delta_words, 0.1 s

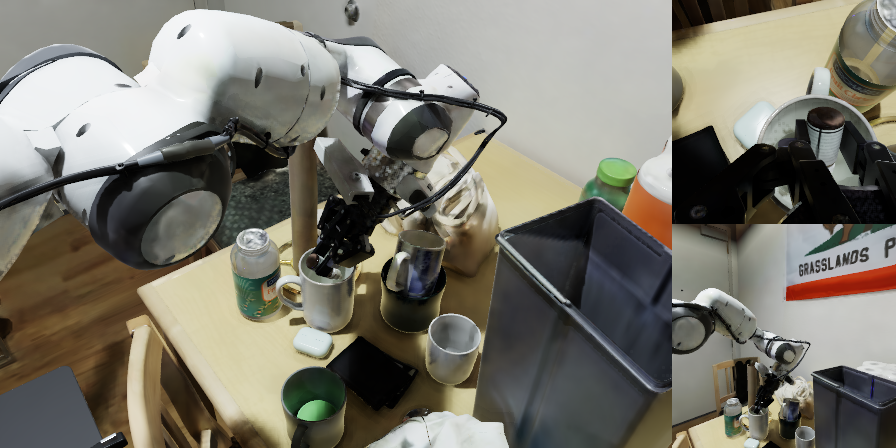R -23 654 674, -56 80 -19, -34 -1 94, 25. Camera 782, 0 65 76, 100 0 0

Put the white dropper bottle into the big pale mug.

R right 3 down 4 near 3 ccw 1 tipright 1 open 14
